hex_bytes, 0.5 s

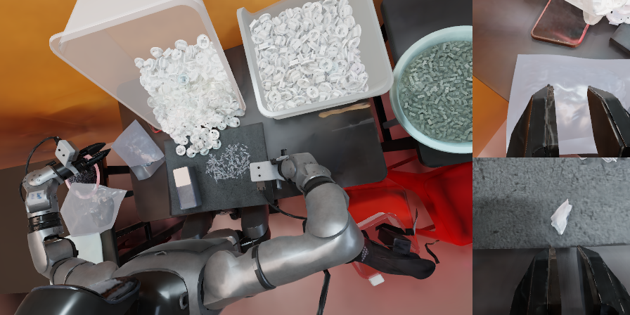R -43 677 -20, -43 90 -6, -12 1 99, 13. L -533 581 44, 52 65 56, 74 -1 -67, 20. Camera 696, -21 98 2, 98 21 0

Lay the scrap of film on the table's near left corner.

86280B81191F6AB411950800800800800800800BFC
